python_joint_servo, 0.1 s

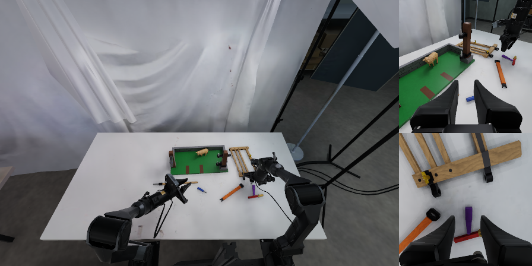R joints 4 105 -59 -1 48 17, 322 -275 57, 4 0 -100, -20 -98 -1, 37. L joints -13 85 -18 53 -51 -24, 281 110 161, 59 -73 -33, -78 -63 0, 23. Camera -99 50 967, 66 -1 -75, -2 -100 -1
right.servo_j([0.076, 1.825, -1.032, -0.009, 0.829, 0.291])
right.gripper.move(0.037)
left.servo_j([-0.229, 1.481, -0.322, 0.916, -0.885, -0.411])
left.gripper.move(0.023)

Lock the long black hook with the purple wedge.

right.servo_j([0.073, 1.846, -1.027, -0.007, 0.811, 0.286])
right.gripper.move(0.038)
left.gripper.move(0.022)
